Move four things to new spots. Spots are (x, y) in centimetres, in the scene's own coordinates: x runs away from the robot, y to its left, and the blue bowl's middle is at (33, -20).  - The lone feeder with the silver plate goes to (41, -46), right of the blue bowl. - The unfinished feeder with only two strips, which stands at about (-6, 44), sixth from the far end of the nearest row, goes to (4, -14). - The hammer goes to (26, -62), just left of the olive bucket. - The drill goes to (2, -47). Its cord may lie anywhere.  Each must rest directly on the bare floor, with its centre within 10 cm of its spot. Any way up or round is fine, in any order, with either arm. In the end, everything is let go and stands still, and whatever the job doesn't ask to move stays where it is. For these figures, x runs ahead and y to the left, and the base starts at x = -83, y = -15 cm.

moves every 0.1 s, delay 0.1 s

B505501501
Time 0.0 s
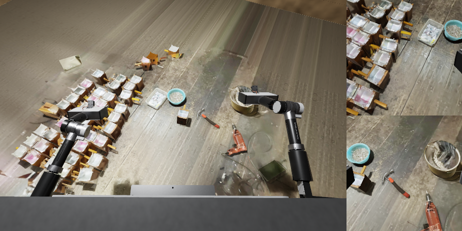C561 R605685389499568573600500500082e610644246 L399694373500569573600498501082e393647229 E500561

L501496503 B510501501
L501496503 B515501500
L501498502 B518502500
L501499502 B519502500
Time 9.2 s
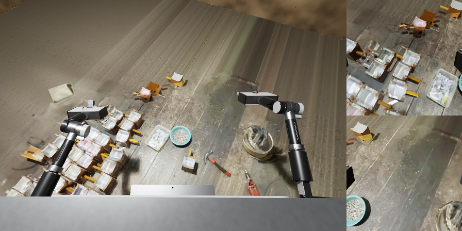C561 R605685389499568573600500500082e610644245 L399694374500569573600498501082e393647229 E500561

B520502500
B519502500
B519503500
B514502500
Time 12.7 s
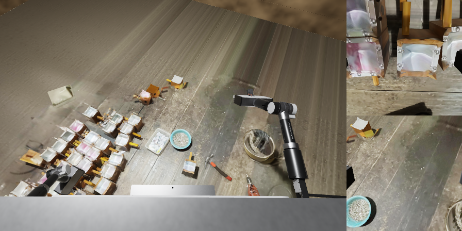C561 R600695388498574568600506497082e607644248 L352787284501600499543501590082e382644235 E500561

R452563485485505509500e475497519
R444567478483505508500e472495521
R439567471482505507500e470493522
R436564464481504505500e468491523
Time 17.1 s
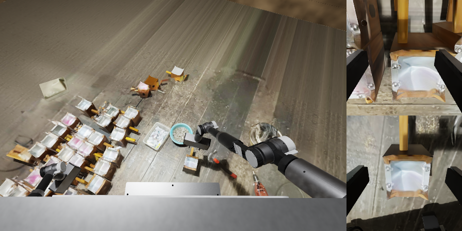C561 R538765335500600500596500473057e567624283 L353774286501600499545500589047e385645223 E500561

R500516500 L500510500
R500516500 L500510500
R499515500 L501509500
R499516500 L501509500
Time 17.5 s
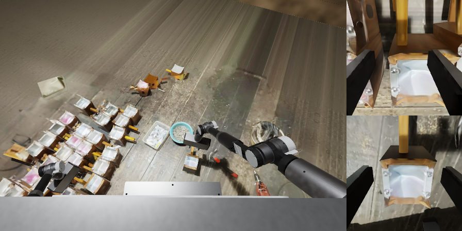C561 R538765335500600500596500473052e567624283 L353771286501600499546500589039e385645221 E500561

R499516500500499500500 L501509500
R500515500 L500509500
R500509500 L500506500
R500508500500500500491 L500505500500500500488
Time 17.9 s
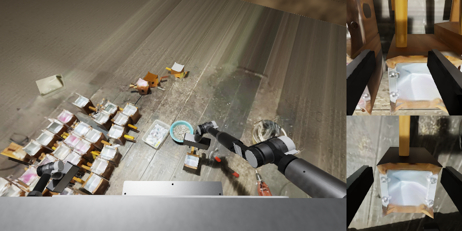C561 R538765335500600500597500474052e567624283 L353769286501600499546500589039e386645219 E500561

R500510500500499500491 L501506500500500500488
R500511500 L500507500
R500510500 L500506500
R500509499 L500505500
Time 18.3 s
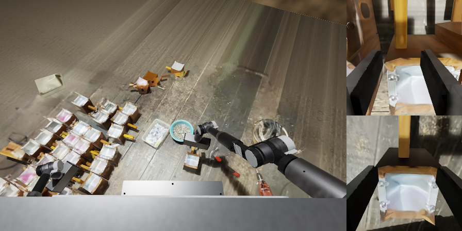C561 R538765335500600500597500475044e567623284 L353767286501600499546500589028e386644218 E500561

R499508499 L500505499
R500508500 L501505500
R500507500 L500505500
R500506500 L500504500
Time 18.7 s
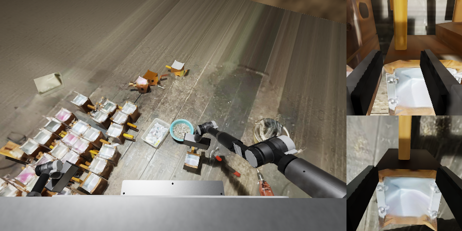C561 R538766335500600500597500475044e567623284 L353766286501600499546500589028e386644217 E500561

R500506500e498507500 L500503500
R499506501 L500503500
R500506500 L500503500
R500505500 L500503500
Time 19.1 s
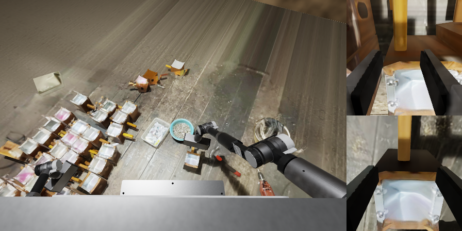C561 R538766335500600500597500475044e566623284 L353765286501600499546500589028e386644217 E500561

R500505500 L500504500500501500500
R500505500 L500503500
R500506500 L500503500
R500505500 L500503500
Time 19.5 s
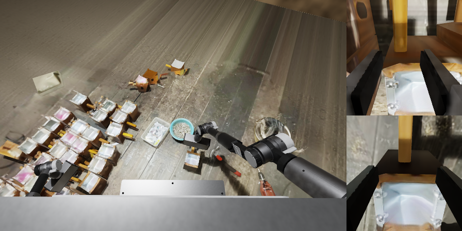C561 R538766335500600500597500475044e566623284 L353764286501600499546500589028e386644216 E500561

R499505500 L500504500
R500505500 L501503499
R500504500 L500503500
L500502500
